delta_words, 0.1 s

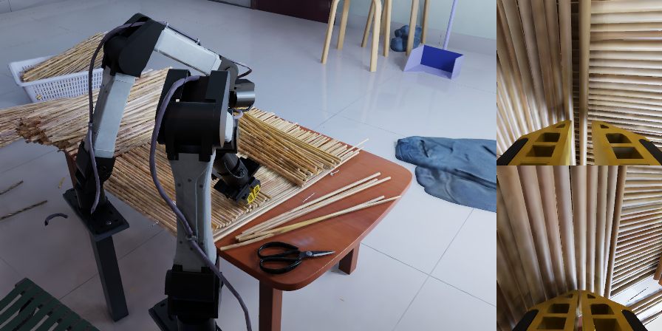R 3 643 883, 38 86 34, 62 -51 60, 0. L -102 641 1053, -14 98 -14, 70 19 68, 14. Camera 671, 0 53 85, 100 0 0

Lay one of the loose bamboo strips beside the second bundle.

R left 9 down 11 near 4 tipnear 2 ccw 1 tipleft 2 L right 4 up 7 away 3 tipaway 0 open 7
